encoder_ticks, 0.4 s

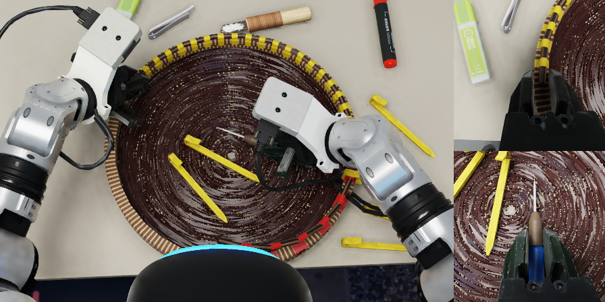R joints -45 -34 37 15 20 31 45, 336 -39 17, 26 70 -67, 93 -36 -2, 14. L joints -55 41 -33 28 -39 43 -26, 415 124 47, 60 -44 -67, -59 -81 1, 14. Camera -2 0 864, 36 1 -93, 1 -100 -1
1540,1662,2468,2220,2281,2404,2556,14,1421,2516,1668,2371,1607,2533,1756,14

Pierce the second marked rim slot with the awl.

1542,1664,2471,2223,2279,2400,2551,0,1421,2516,1668,2371,1607,2533,1756,0
